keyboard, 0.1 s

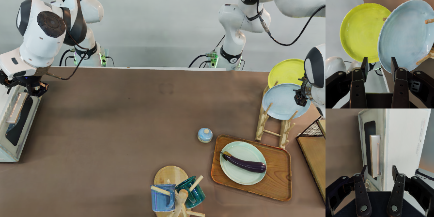R -456 641 507, -57 82 -3, -82 -57 -1, 55. L 557 638 592, 22 68 70, -25 73 -63, 40. Camera 890, 4 81 59, 100 -6 0

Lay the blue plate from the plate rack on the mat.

R> d2 r1 L> f1 w1
